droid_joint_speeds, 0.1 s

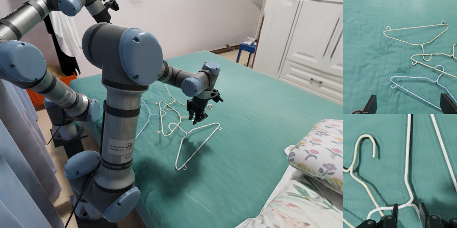R joints -71 -108 -105 -58 103 19, 551 -134 106, -8 21 -97, -1 -98 -21, 33. L joints -45 -54 -109 -86 71 41, 373 308 432, 47 1 -88, -1 -100 -1, 88. Camera -20 -804 745, 45 69 -57, 84 -55 0

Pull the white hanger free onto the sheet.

[0.05, -0.10, -0.14, 0.25, 0.00, 0.05, 0.62, 0.00, 0.00, 0.00, 0.00, 0.00, 0.00, 0.00]
